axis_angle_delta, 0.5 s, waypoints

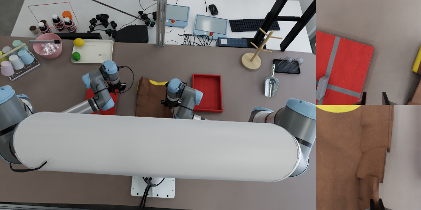R 414 -88 92, 0 -3 -100, -1 -100 3, 11. L 489 269 125, 0 0 -100, 24 -97 0, 30. Camera -140 -2 1443, 39 0 -92, 4 -100 2

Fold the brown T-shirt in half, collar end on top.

right position: 0.2 8.5 0.8; rotation: -1.00 0.01 -0.01 18.9; gripper: 0.0
left position: 0.0 0.0 0.0; gripper: 3.0
